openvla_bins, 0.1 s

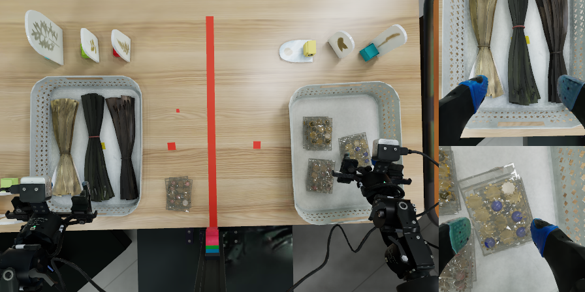R 333 27 792, 6 -50 86, 99 10 0, 58. L -316 83 697, -1 -58 82, 100 0 1, 70. Camera 855, 1 0 -100

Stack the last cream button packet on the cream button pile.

129 128 130 128 128 129 50 128 128 128 128 128 128 187
